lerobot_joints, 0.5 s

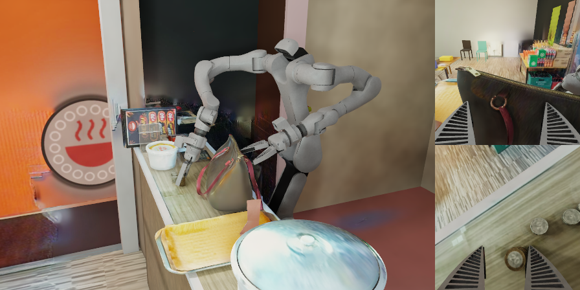R joints 16 -25 -118 -108 163 37 -52, 542 11 28, 42 8 -90, -47 -83 -29, 70. L joints 158 -9 -9 -163 -4 4 -12, 305 260 217, 94 -1 -34, -2 -100 -1, 119. Camera 964 1690 840, -32 -88 -34, -94 34 0
{"right_j1.pos": 15.9, "right_j2.pos": -24.8, "right_j3.pos": -117.7, "right_j4.pos": -108.2, "right_j5.pos": 162.6, "right_j6.pos": 37.4, "right_j7.pos": -52.2, "right_grip.pos": 58, "left_j1.pos": 158.5, "left_j2.pos": -9.1, "left_j3.pos": -8.5, "left_j4.pos": -163.4, "left_j5.pos": -4.0, "left_j6.pos": 4.4, "left_j7.pos": -12.0, "left_grip.pos": 99}

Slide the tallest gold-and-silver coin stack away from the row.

{"right_j1.pos": 15.7, "right_j2.pos": -23.9, "right_j3.pos": -117.4, "right_j4.pos": -107.2, "right_j5.pos": 162.8, "right_j6.pos": 37.2, "right_j7.pos": -52.3, "right_grip.pos": 58, "left_j1.pos": 158.5, "left_j2.pos": -9.1, "left_j3.pos": -8.5, "left_j4.pos": -163.4, "left_j5.pos": -4.0, "left_j6.pos": 4.4, "left_j7.pos": -12.0, "left_grip.pos": 99}
